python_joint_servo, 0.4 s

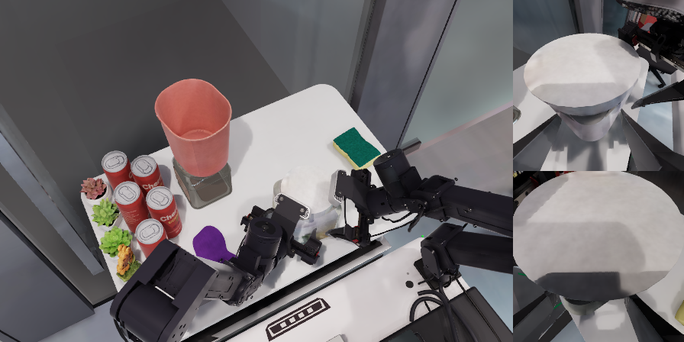R joints 11 50 11 -11 -28 -31, 200 -186 75, 45 55 -71, 77 -63 -1, 87. L joints -61 105 37 40 -5 3, 220 -94 84, 44 -74 -51, -87 -50 -1, 88. Camera -153 191 1035, 47 -25 -85, -47 -88 0
right.servo_j([0.186, 0.877, 0.198, -0.192, -0.488, -0.537])
right.gripper.move(0.087)
left.servo_j([-1.067, 1.833, 0.649, 0.692, -0.086, 0.055])
left.gripper.move(0.088)

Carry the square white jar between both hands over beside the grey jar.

right.servo_j([0.196, 0.903, 0.188, -0.124, -0.579, -0.554])
left.servo_j([-1.082, 1.855, 0.658, 0.766, 0.014, 0.065])
